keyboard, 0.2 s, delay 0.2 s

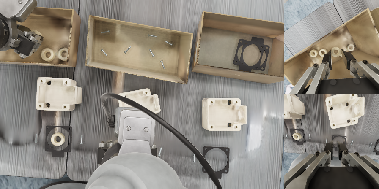R -27 624 -83, -5 100 2, 100 5 -3, 14. L -203 629 119, 9 99 15, 86 0 -51, 25. Camera 688, 0 100 2, 100 0 0

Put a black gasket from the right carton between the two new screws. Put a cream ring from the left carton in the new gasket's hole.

R> d4 r14 w17 q1 x1 L> d11 r18 s7 x10
